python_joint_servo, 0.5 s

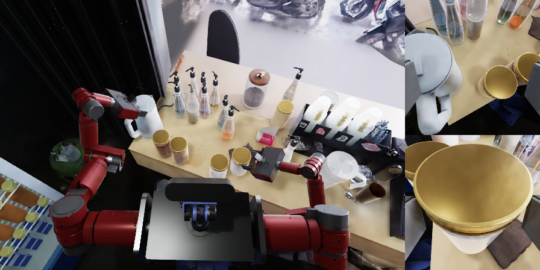R joints 122 -80 77 110 -128 87 -26, 352 -213 204, 42 71 -56, 88 -48 5, 76. L joints -148 -88 104 -102 -43 116 3, 526 301 355, 40 -50 -77, -74 -67 5, 78. Camera -128 -8 1232, 51 1 -86, 3 -100 0
right.servo_j([2.132, -1.396, 1.337, 1.919, -2.240, 1.526, -0.460])
right.gripper.move(0.076)
left.servo_j([-2.577, -1.540, 1.818, -1.778, -0.747, 2.028, 0.056])
left.gripper.move(0.078)

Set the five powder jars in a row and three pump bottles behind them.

right.servo_j([2.006, -1.183, 1.232, 1.914, -1.997, 1.332, -0.559])
right.gripper.move(0.056)
